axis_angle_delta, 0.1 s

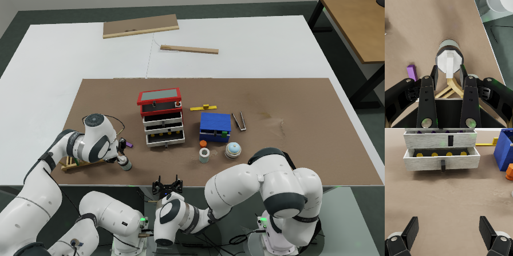R 199 177 73, 89 4 -46, 5 -100 1, 83. L 285 423 132, 0 2 -100, -87 49 1, 38. Camera -143 49 1130, 51 0 -86, 0 -100 -1

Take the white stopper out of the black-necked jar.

right position: 0.0 0.0 0.0; rotation: 0.62 -0.78 0.08 0.1; gripper: 8.4
left position: -0.3 -0.3 -1.7; rotation: -0.94 0.34 0.00 1.2; gripper: 3.8
